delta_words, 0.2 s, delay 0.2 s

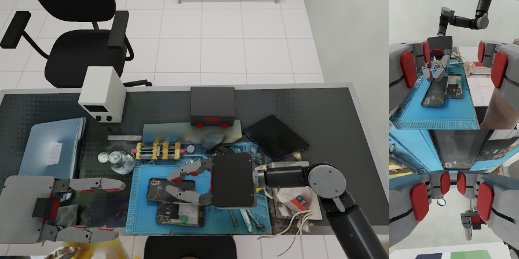R -94 678 99, -91 42 1, -7 -12 -99, 21. L -199 528 19, 100 6 0, -1 2 -100, 94. Base. Camera 732, -2 92 39, 100 2 0

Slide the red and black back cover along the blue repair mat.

R left 3 down 26 near 9 tipaway 0 close 1 L right 0 open 5 B500500500
